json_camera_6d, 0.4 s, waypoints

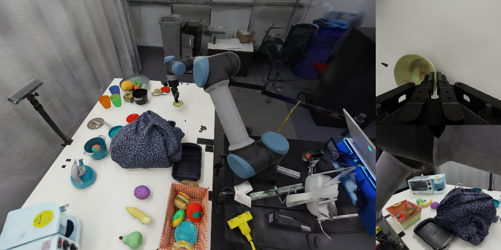R -85 -184 1332, 11 85 51, -37 -44 82, 5. Camera 910, 0 -69 -73
{"arm": {"position": [-0.085, -0.184, 1.332], "rotation": [-0.921, 0.282, -0.268, -0.371, -0.436, 0.820], "gripper": 0.005}}

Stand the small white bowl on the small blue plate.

{"arm": {"position": [-0.036, -0.132, 1.168], "rotation": [-0.936, 0.252, -0.245, -0.337, -0.444, 0.830], "gripper": 0.000}}
